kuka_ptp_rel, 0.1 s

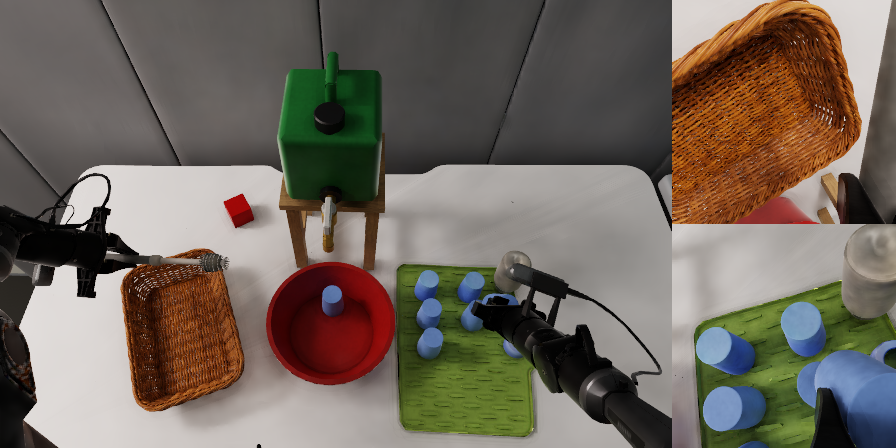R joints 4 83 -28 -12 2 34, 320 -271 130, 64 4 -77, -23 -94 -24, 38. L joints 29 101 -73 -34 63 -40, 372 368 170, 30 -38 -88, 94 -3 33, 14. Camera -6 -23 896, 54 4 -84, 5 -100 -2

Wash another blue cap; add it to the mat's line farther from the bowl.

R: PTP_REL {A1 -0.30, A2 -0.45, A3 -0.17, A4 9.22, A5 3.85, A6 -11.01}
R: GRIP(0.0)
L: GRIP(0.0)
